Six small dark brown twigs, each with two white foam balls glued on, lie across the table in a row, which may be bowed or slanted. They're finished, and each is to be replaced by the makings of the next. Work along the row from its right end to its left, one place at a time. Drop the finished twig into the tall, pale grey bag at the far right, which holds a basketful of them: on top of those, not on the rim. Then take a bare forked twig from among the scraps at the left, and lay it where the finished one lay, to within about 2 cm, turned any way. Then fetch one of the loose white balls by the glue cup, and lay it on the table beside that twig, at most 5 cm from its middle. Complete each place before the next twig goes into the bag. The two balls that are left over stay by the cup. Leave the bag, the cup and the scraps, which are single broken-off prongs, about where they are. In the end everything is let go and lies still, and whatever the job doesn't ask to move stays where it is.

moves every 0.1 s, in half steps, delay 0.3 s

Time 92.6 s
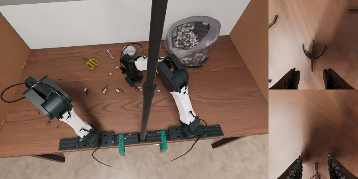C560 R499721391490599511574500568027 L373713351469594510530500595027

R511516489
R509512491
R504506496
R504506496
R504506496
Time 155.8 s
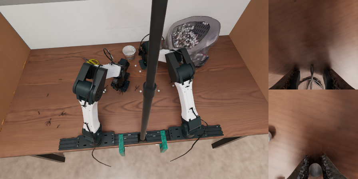C560 R520722429484592536591500541013 L480721379503600508594500466027

R486438519514502505500 L503454530514502495500
R488442521514504505500 L504462526512502495500
R488442521512504505500 L504462526512502495500
R488442521512504505500 L504464528512500495500
R490448521512502505500 L502468524512500497500
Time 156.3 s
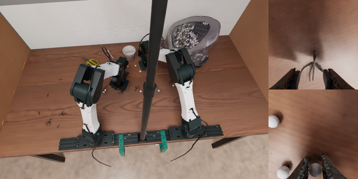C560 R519720425485593532591500542013 L479717378503600507594500466027

R493462515510502505500 L501480514508500497500
R497484506 L500492504
hold
R500504502
R498504502
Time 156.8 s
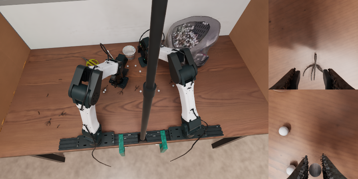C560 R518713427483591537591500541013 L479712381505599513594500466027

R498504502
R500506500
R500506500
R500508498
R500508498
R500506498
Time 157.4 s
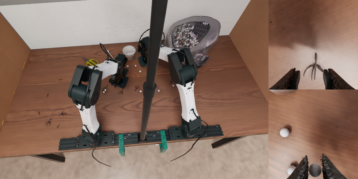C560 R518712428483591538591500541013 L479712382505599513594500466027

R500506498
R500506498 L489498493498492502500
R500506498 L477494488498484502500
R502506498 L461490483500470500500
R502506498 L450490474500460502500
R502506498 L441494467498452502500
R502506498 L437496464496448502500
R500506498 L431500464496444504500
R500506498 L429502464496444504500
